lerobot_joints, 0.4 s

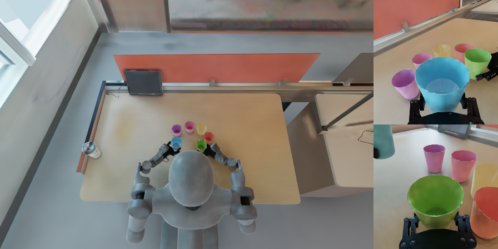R joints -9 16 -7 -88 4 -2 46, 417 -70 54, 56 78 -29, 82 -58 1, 60. L joints 21 15 -1 -110 -1 7 -42, 398 112 132, 70 -66 -26, -70 -71 -8, 61. Camera -105 16 1366, 48 2 -88, 3 -100 0
{"right_j1.pos": -9.1, "right_j2.pos": 16.5, "right_j3.pos": -7.1, "right_j4.pos": -88.2, "right_j5.pos": 3.8, "right_j6.pos": -1.7, "right_j7.pos": 46.2, "right_grip.pos": 86, "left_j1.pos": 21.1, "left_j2.pos": 14.7, "left_j3.pos": -1.4, "left_j4.pos": -109.9, "left_j5.pos": -1.1, "left_j6.pos": 6.6, "left_j7.pos": -42.4, "left_grip.pos": 86}

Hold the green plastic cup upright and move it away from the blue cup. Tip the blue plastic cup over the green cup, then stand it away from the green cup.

{"right_j1.pos": -13.1, "right_j2.pos": 16.7, "right_j3.pos": -4.0, "right_j4.pos": -89.4, "right_j5.pos": 4.4, "right_j6.pos": -3.0, "right_j7.pos": 43.3, "right_grip.pos": 28, "left_j1.pos": 19.0, "left_j2.pos": 18.2, "left_j3.pos": -3.5, "left_j4.pos": -95.4, "left_j5.pos": -8.7, "left_j6.pos": -5.0, "left_j7.pos": -52.7, "left_grip.pos": 27}
